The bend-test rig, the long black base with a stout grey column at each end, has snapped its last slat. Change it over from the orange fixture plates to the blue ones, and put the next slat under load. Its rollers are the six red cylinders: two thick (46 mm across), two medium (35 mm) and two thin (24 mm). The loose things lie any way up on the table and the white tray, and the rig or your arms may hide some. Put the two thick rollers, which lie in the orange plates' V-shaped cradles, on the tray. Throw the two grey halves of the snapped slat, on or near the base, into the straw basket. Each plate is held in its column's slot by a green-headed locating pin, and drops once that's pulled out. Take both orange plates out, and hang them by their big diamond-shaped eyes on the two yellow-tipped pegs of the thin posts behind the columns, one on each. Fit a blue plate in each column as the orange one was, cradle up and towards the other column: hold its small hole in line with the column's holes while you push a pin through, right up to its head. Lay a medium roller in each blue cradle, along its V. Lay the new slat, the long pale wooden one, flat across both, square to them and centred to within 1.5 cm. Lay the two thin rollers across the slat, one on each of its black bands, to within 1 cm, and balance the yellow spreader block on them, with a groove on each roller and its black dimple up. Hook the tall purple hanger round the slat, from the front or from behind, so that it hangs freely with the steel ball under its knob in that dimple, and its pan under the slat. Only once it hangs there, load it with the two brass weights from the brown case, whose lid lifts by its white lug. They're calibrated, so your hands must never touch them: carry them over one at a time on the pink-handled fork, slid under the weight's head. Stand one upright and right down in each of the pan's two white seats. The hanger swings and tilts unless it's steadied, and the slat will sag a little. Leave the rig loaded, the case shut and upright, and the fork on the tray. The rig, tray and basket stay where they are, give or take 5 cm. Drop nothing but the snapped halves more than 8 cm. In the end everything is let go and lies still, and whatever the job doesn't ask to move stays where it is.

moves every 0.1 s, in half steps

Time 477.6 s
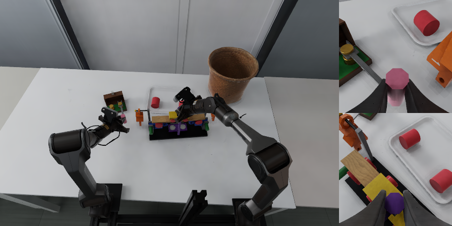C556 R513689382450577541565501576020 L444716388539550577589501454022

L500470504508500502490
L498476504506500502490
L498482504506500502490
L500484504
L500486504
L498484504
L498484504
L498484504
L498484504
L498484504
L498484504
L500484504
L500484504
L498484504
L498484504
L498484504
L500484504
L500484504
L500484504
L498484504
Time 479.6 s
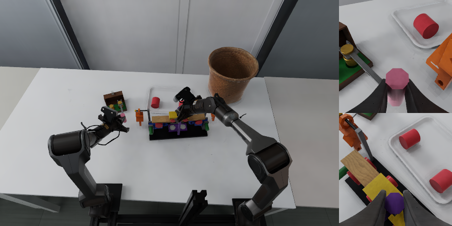C556 R513689382450577541565501576020 L444714388539549578589502454022

L498484504
L498488504
L498490504
L498490502
L500490504
L500490504
L504474492
L507458480500498502490
L516462467498492500490
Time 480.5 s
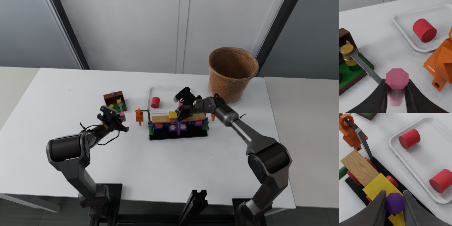C556 R513689382450577541565501576020 L445710387538548579589503455022

L526476461498486500490
L526494461498484500490
L518500469500480500490
L511500475502482502490
L509500477502484502490
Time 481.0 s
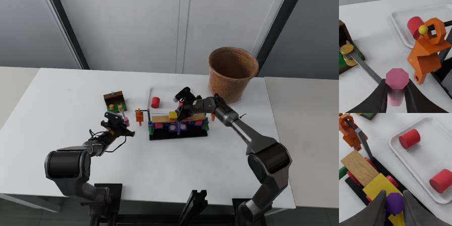C556 R513689382450577541565501576020 L450710379530550582594502465022

L511498477502486502490
L511498475502486502490
L511500473502488502490
L510502471502490500490
L512502469504490500490
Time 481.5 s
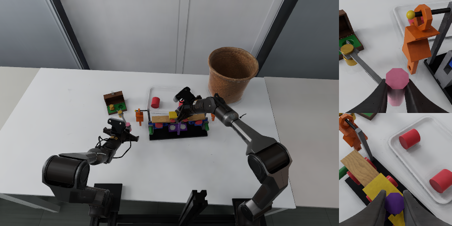C556 R513689382450577541565501576020 L453712372522551583596502473022

L514500467504492500490
L512496467506492500490
L512494467506494500490
L514494469506494500490
L516494469506494500490
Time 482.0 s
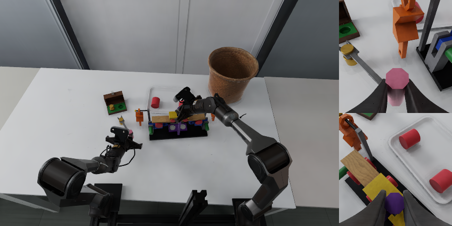C556 R513689382450577541565501576020 L457714363518552584597502477022

L517492473506494500490
L515490475506494500490
L517490477506496502490
L517490477506496502490
L521490475506496502490
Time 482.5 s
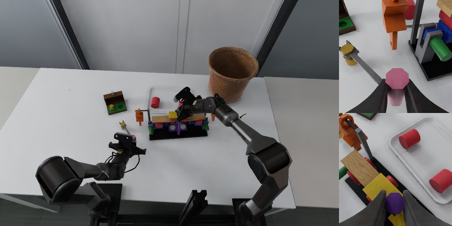C556 R513689382451577541565501576020 L461714357516551585598502480022

L525488473506496500490
L528488466504500500490
L534488460
L540488454504508500490
L543488450506514500490
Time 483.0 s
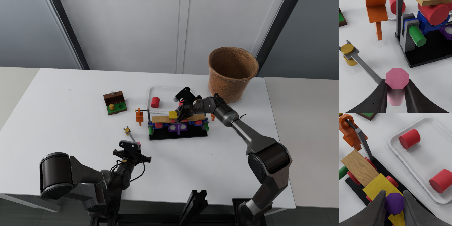C556 R513689382451577541565501576020 L467714347518551584597503478022

L545488443506520500490
L543492440506524500490
L540494434504530500490
L538498432504532500490
L544498431504536500490
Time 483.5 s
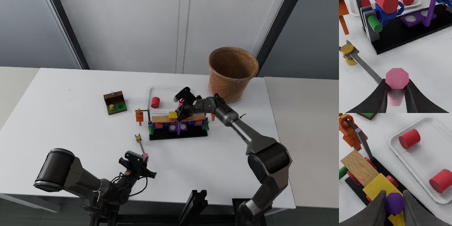C556 R513689382451577541565501576020 L477714333535550579591503458022

L548498433504538500490
L534496456504526500490
L544494470504524500490
L559490475504524500490
L563490477504524500490
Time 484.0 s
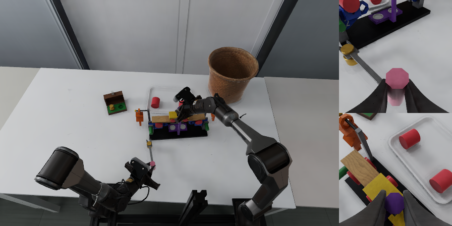C556 R513689382451577541565501576020 L486713324549549572582502442022

L576484490504520500490
L581480508504516502490
L579480516504512502490
L578478526504512502490
L570480530504510502490
